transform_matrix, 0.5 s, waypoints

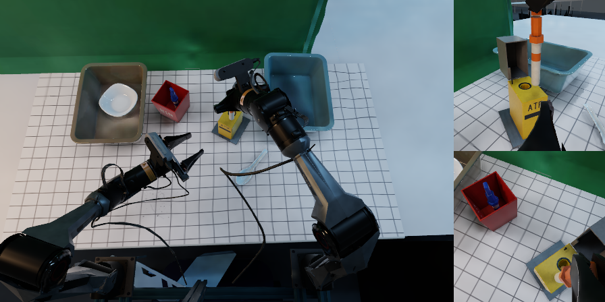R 447 -63 261, 61 29 -74, 42 -91 -2, 7. L 332 46 188, 56 -82 -13, -82 -57 -1, 54. Camera 73 -32 878, 33 -2 -94, -3 -100 1
right matrix: 0.675 0.417 0.608 0.447 0.297 -0.909 0.294 -0.063 0.675 -0.018 -0.738 0.261; gripper: 0.007
left matrix: 0.067 -0.823 0.564 0.332 -0.110 -0.568 -0.816 0.046 0.992 -0.007 -0.128 0.188; gripper: 0.054

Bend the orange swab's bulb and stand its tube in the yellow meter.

right matrix: 0.638 0.445 0.629 0.467 0.316 -0.896 0.313 -0.068 0.702 -0.001 -0.712 0.261; gripper: 0.000
left matrix: 0.068 -0.824 0.563 0.332 -0.111 -0.567 -0.816 0.046 0.991 -0.007 -0.130 0.188; gripper: 0.055
